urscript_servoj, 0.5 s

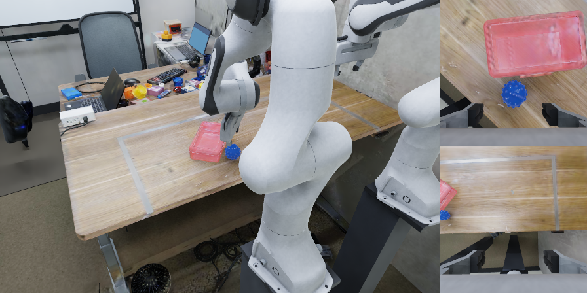R joints -1 -39 -1 -159 -1 120 46, 327 -262 315, 1 0 -100, -4 -100 0, 78. L joints -1 9 -12 -150 4 159 -14, 421 148 108, 0 -1 -100, 68 -73 0, 78. Camera -352 624 727, 71 -39 -59, -48 -88 0
servoj([-0.0196, -0.6870, -0.0122, -2.7756, -0.0143, 2.0980, 0.7990]) # right
rq_move(0) # right
servoj([-0.0108, 0.1541, -0.2072, -2.6181, 0.0691, 2.7713, -0.2513]) # left
rq_move(0) # left

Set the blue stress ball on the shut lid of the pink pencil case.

servoj([-0.0349, 0.2112, -0.1788, -2.5951, 0.1217, 2.7981, -0.3219]) # left
